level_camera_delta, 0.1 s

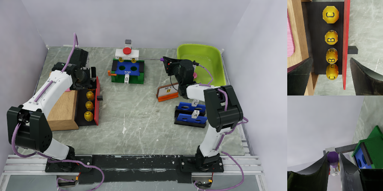R 145 767 679, -20 22 96, -1 97 -22, 16. L -249 790 507, -4 88 47, 100 0 8, 70. Camera 946, 3 86 51, 100 -4 0

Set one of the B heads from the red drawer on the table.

R500500500500500500493 L499507505484501498499
